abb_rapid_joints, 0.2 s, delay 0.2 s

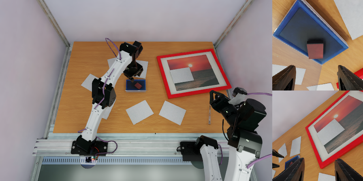R joints -18 33 49 -47 -21 27, 222 -316 279, 88 9 -47, -21 -81 -55, 37. L joints -27 145 146 -92 12 -72, 407 53 98, -11 -18 -98, 71 -70 5, 50. Camera -34 54 891, 41 -1 -91, 1 -100 1
T_ROB_R: MoveAbsJ [-18.4,32.6,49.2,-47.0,-21.3,26.7], vmax, fine, tool0;
T_ROB_R: g_MoveTo 37.1;
T_ROB_L: MoveAbsJ [-27.3,145.1,146.1,-91.7,12.5,-72.4], vmax, fine, tool0;
T_ROB_L: g_MoveTo 50.1;

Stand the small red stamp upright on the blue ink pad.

T_ROB_R: MoveAbsJ [-18.8,32.4,47.7,-44.3,-22.1,26.2], vmax, fine, tool0;
T_ROB_R: g_MoveTo 35.8;
T_ROB_L: MoveAbsJ [-27.1,148.1,147.8,-94.3,14.3,-73.1], vmax, fine, tool0;
T_ROB_L: g_MoveTo 49.5;
